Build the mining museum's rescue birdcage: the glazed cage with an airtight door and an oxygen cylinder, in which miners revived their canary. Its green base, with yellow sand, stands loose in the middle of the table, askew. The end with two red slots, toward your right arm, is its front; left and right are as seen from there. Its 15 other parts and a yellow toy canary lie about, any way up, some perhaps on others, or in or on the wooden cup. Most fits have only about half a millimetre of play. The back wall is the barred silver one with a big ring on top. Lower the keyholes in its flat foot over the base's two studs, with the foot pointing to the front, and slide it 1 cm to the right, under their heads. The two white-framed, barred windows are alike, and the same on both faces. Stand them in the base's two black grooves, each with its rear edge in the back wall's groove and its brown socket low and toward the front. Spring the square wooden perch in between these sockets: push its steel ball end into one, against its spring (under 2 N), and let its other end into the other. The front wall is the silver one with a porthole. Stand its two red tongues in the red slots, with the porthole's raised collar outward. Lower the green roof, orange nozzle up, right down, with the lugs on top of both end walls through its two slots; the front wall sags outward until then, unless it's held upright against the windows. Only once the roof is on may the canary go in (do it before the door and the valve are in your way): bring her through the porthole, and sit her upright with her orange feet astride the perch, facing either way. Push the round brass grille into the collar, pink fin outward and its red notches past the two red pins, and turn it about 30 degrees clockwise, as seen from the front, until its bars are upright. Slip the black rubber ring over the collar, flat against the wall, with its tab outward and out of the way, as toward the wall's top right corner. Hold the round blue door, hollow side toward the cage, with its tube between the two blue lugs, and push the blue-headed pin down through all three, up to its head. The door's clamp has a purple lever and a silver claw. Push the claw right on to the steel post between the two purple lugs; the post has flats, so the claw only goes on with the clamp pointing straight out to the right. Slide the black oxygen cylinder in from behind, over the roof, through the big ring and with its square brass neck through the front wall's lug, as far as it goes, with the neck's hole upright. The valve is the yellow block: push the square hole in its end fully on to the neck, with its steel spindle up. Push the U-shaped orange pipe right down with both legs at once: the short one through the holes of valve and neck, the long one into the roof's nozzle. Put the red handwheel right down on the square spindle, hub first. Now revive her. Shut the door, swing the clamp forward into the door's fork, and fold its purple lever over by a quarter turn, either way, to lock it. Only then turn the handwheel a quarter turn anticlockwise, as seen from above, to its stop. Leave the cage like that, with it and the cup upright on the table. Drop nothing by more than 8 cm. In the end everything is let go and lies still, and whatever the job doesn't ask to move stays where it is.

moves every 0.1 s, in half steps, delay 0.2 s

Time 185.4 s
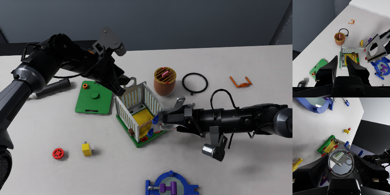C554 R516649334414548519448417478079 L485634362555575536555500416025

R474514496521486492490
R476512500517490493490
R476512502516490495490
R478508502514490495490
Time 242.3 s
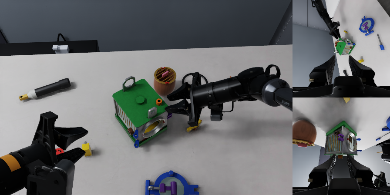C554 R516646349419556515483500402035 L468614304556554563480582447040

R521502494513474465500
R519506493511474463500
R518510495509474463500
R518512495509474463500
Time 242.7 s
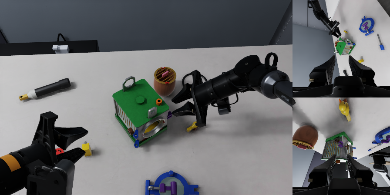C554 R521650347432573506499508400035 L468614304556554563480582447040

R518514495509474463500
R520512496509474465500
R520512498509476463500
R520512498509476463500
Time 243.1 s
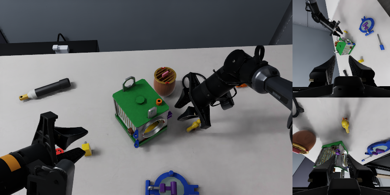C554 R524655346449586500516510402035 L468614304556554563480582447040

R520512500509476463500
R522514498509474463500
R522512500509476465500
R514502501508484475500
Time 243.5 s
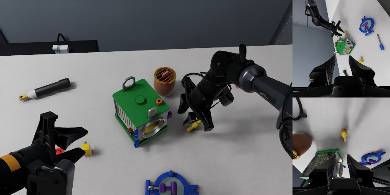C554 R528659345467594498530508405035 L468614304556554563480582447040

R510498503506486478500
R510496505505488482500
R510498505505488482500
R508496505507490485500
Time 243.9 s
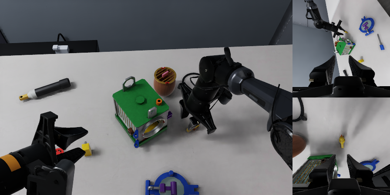C554 R531663343485599497543504410035 L468614304556554563480582447040

R508496505507490485500
R508496505507488483500
R506496504505490484500
R502492504505494490500
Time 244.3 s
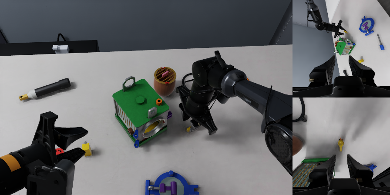C554 R533665343495600499549501413035 L468614304556554563480582447040

R500488504
R498484506
R498484506
R498484506
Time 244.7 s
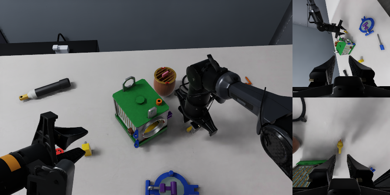C554 R534667343501600500552499415035 L468614304556554563480582447040

R498484506
R498484506
R498486504
R498490502
R498492502
R498492502
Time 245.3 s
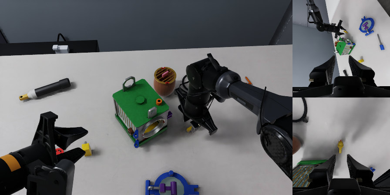C554 R534666343501600500552499415035 L468614304556554563480582447040

R498496502
hold
hold
hold
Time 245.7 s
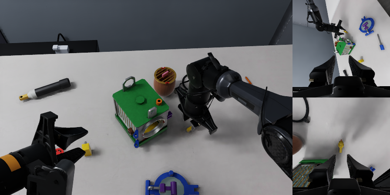C554 R534665343501600501552500415035 L468614304556554563480582447040

R502512502500502500492
R502524502500504498492
R502536504500506496500
R502546502500506496500
R502550500498504496500
R504544498
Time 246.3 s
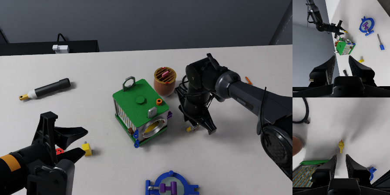C554 R534666344502600501551500414027 L468614304556554563480582447040

R504538500
R502536498
R502536498
R504536498
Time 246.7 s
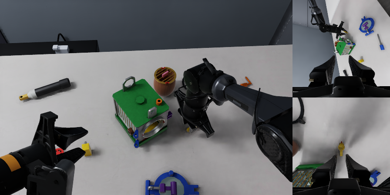C554 R534671344503600501550500413027 L468614304556554563480582447040

R504534498
R502534496
R504528496
R504524496
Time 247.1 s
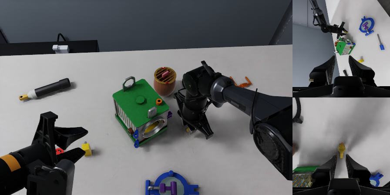C554 R534673344503600502550500413027 L468614304556554563480582447040

R502520496
R502520496
R504520496
R502516496
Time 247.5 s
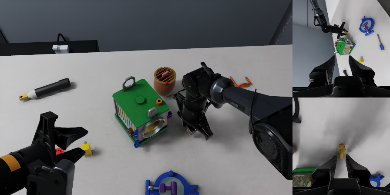C554 R534674344503600502550500413027 L468614304556554563480582447040

R502510498
hold
hold
hold
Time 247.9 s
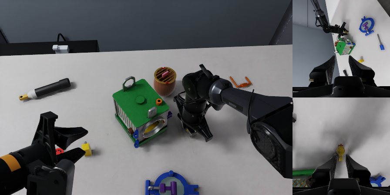C554 R534676344504600500549499413027 L468614304556554563480582447040

hold
R500500500500500500473
R500500500500500500473
R500500500500500500488
R500500500500500500493
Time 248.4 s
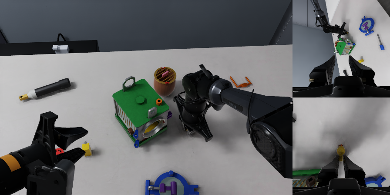C554 R534677344504600500549499413013 L468614304556554563480582447040

R500500500500500500493
R500500500500500500493
R500488500
R502476500500496498493
R504460500502484500493
R508444501502470500493
R510438503502458502493
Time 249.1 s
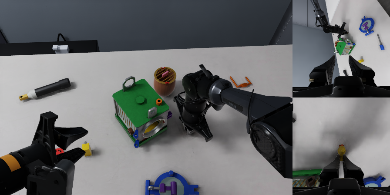C554 R534676344504600500550498413008 L468614304556554563480582447040

R512440503500452502493
R514448503500450500493
R512454501500450502493
R510462501500450502493
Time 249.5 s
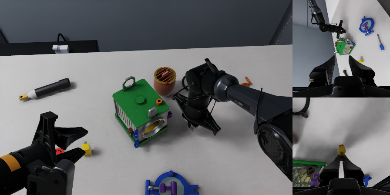C554 R536670344504600501568498426008 L468614304556554563480582447040

R510468501500450502493
R510476501500450504492
R510480501502450504492
R510490499500452504492
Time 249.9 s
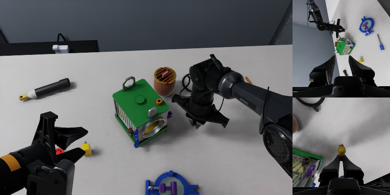C554 R538666343504600500585497448009 L468614304556554563480582447040

R508498499500452504492
R508508501500452504492
R508514503502450506492
R506522502502454506492
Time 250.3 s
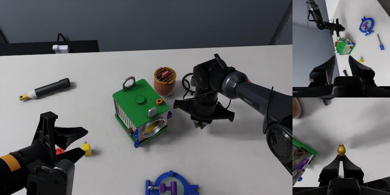C554 R541667343504600499596496474009 L468614304556554563480582447040

R506526502502460504492
R504524504502468504492
R502522504500480504492
R500520504500488504492
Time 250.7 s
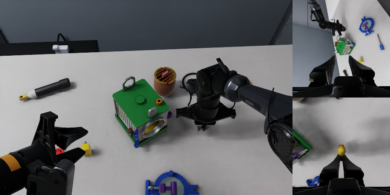C554 R543671343502600500600498499009 L468614304556554563480582447040

R498518502500494504492
R498516502
R498510502500498504492
R496510502
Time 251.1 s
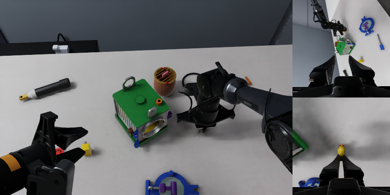C554 R543674343502600499600498506009 L468614304556554563480582447040

R496510502
R496508502
R496504502
hold
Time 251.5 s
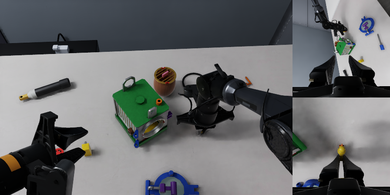C554 R543676343502600499600498507009 L468614304556554563480582447040

R498500502
hold
hold
hold
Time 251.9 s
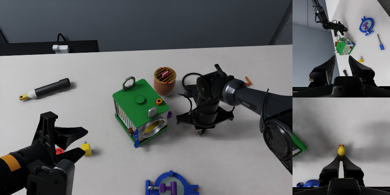C554 R543676343501600499600499507009 L468614304556554563480582447040

hold
hold
R500500500500500500520
R500500500500500500520
R500500500500500500514
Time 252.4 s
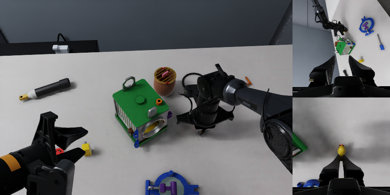C554 R543676343500600499600500507011 L468614304556554563480582447040

hold
hold
hold
hold
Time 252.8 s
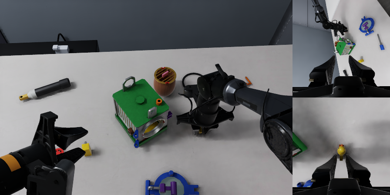C554 R543676343500600499600500507027 L468614304556554563480582447040

R500486500
R500474500
R502456480508500505500
R503440462515500509500
R498444448527500518500
R490458445536500525500
R481470458544502528500
R474472472546502528500
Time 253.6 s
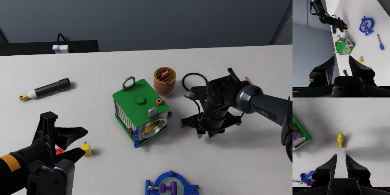C554 R544670335495600506600505507027 L468614304556554563480582447040

R471468490548502526500
R470464500548502526500
R471458512550504524500
R474454518550504522500
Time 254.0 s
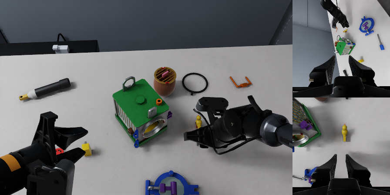C554 R542668329483595526598516507027 L468614304556554563480582447040

R478448526551506518500
R482446531551508516500
R487442533551510514500
R493438536553512512500
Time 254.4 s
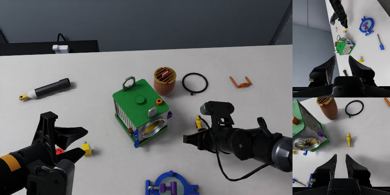C554 R538662331473581552596526510027 L468614304556554563480582447040

R499436536554514508500
R503436536552516506500
R509438535550518500500
R513444533550518496500
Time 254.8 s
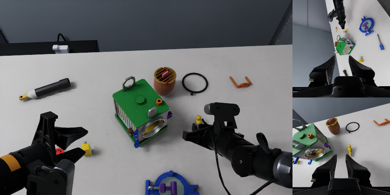C554 R538655337473562574595529510027 L468614304556554563480582447040

R516474525543518485500
R517500517534518477500
R514532503516510471500
R511548493502504474500
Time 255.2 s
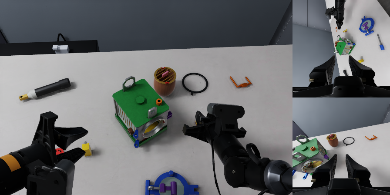C554 R540649342484542589597522507027 L468614304556554563480582447040

R505552486494498477500
R501546486493498481500
R499528490497498488500
R499522492497498492500
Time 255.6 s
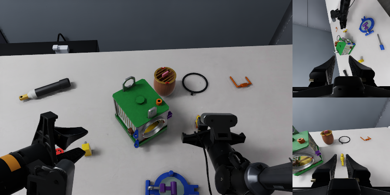C554 R542657341492543590600508504027 L468614304556554563480582447040

R499520492496496494500
R497520490494496496500
R497518490494496496500
R495516492496496496500
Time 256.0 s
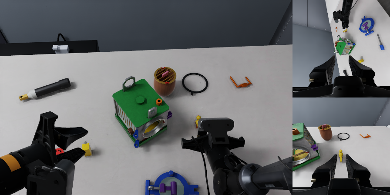C554 R543661340495545589600504504027 L468614304556554563480582447040

R493518489494494496500
R493520489494494496500
R493518491494494496500
R491512493496494498500
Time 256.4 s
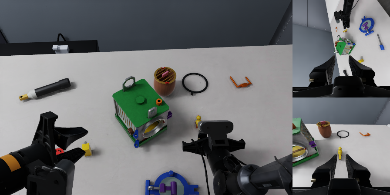C554 R544664338495548588600501504027 L468614304556554563480582447040

R490508495496494498500
R490504495
R490504495
R490502497
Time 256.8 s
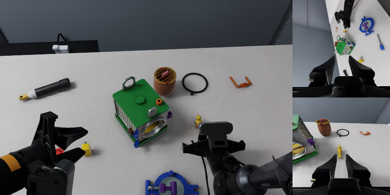C554 R544665338496549587600500505027 L468614304556554563480582447040

R490502497
R492502497
R492500497
R496500500
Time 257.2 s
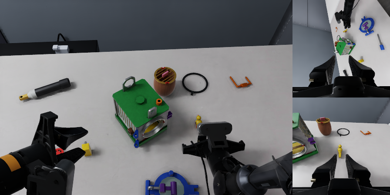C554 R544666338495550586600500506027 L468614304556554563480582447040

hold
hold
hold
hold
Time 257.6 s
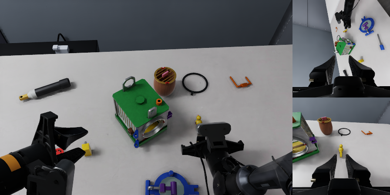C554 R543666337494550586600500507027 L468614304556554563480582447040

R499508508502502502500
R499516516
R500524524
R500520528506504504500
R500516528506504504500
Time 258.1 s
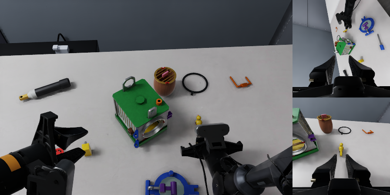C554 R543669338494552585600498508027 L468614304556554563480582447040

R498508524506504504500
R498506520506504504500
R500506520506502504500
R500506520506502504500
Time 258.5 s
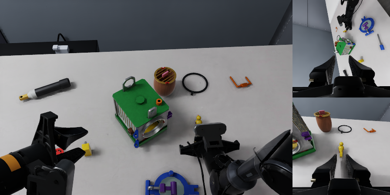C554 R543672340494551586600499507027 L468614304556554563480582447040

R501504518506502504500
R499504516506504504500
R499502516504504504500
R501498514504504504500
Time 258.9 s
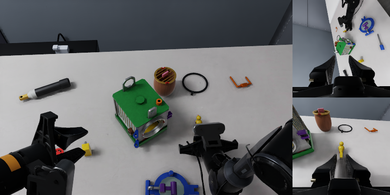C554 R543675342494551586600499508027 L468614304556554563480582447040

R501496512504502502500
R501496508
R501496508
R501494508504504504500
